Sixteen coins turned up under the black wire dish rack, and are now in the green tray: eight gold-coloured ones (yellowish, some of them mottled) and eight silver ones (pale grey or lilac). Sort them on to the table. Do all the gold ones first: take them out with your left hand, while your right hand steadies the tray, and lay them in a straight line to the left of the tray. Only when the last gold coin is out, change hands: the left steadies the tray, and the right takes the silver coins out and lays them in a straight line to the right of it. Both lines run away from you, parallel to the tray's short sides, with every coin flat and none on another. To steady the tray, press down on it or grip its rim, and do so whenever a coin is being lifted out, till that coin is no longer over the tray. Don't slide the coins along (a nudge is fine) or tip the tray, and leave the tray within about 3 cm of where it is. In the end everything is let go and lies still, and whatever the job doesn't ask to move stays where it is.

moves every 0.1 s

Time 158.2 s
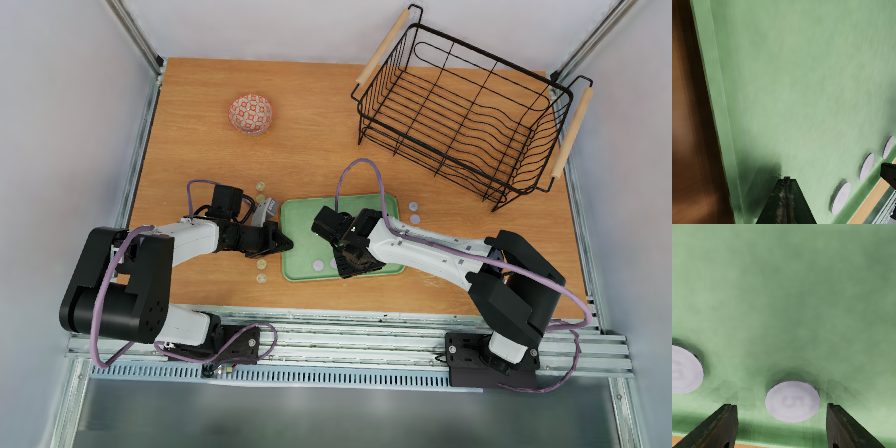C571 R518704294498600498596503528042 L477705304574567506567426504000

R502506504 L495509495497499505500
R502504504 L495509495497499505500
R502503504 L495509496497499505500
R503503503 L495509496497499505500
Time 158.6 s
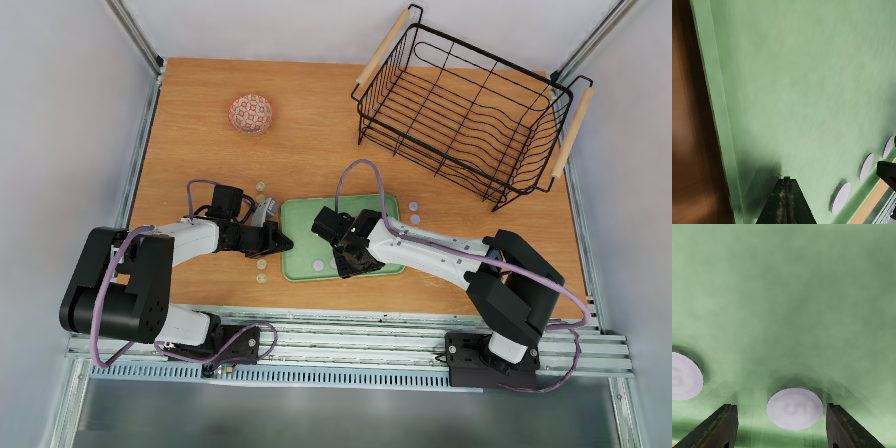C571 R518705294497600498596503528042 L477705304574567506567426504000

R503503503 L495509496497499505500
R503502503 L494509496497499505500
R503501503 L494509496497499505500
R503501503 L495509496497499505500
R503501503 L495509495497499505500
R502501502 L495509495497499505500
R502501502 L495509496497499505500
R502501502 L495509496497499505500
R502501502 L495509496497499505500
R502501502 L494509496497499505500
R502501501 L494509496497499505500
R502501501 L494509496497499505500
R501501501 L495509495497499505500
R501501501 L495509495497499505500
L495509495497499505500
L495509495497499505500
L495509496497499505500
L495509496497499505500
L494509496497499505500
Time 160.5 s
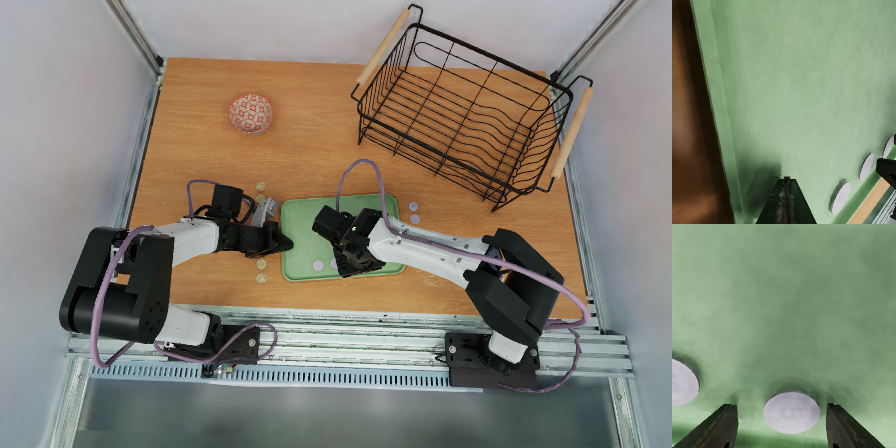C571 R518705294497600498596503527042 L477705304574567506567426504000

R501501501501500499473 L494509496497499505500
R501501501501500499473 L495509496497499505500
R501501500500500499482 L495509495497499505500
R501501499500500499492 L495509495497499505500
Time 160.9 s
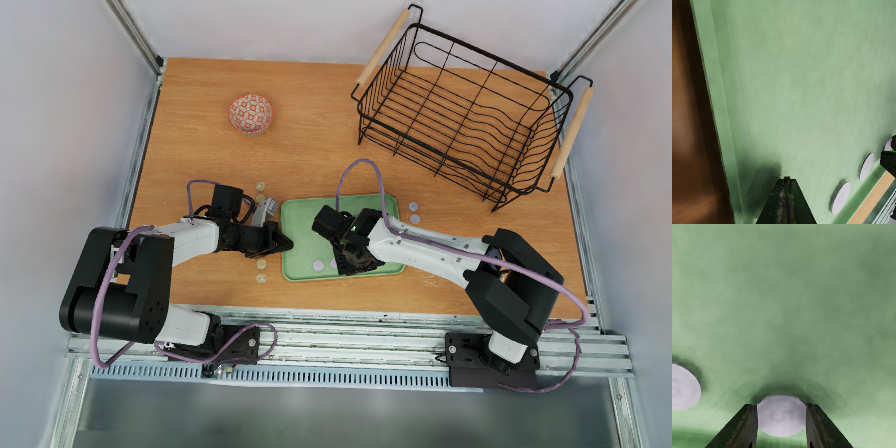C571 R518705295497600499596503527024 L477705304574567506567426504000

R501501499500500499492 L494509496497499505500
R501501499500500500492 L495509496497499505500
R501487499 L495509496497499505500
R501474499 L495509495497499505500
R504466499 L494509496497499505500
R503458499 L494509496497499505500
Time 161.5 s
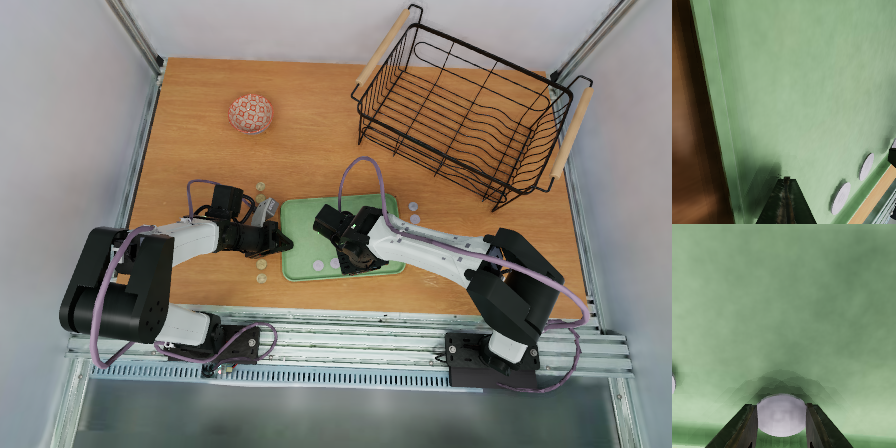C571 R521703295503600498596497526024 L477705304574567506567426504000

R497462498500500505490 L495509496497499505500
R493466498500499507490 L495509495497499505500
R489470498501499508490 L495509495497499505500
R486472499501499509490 L495509496497499505500
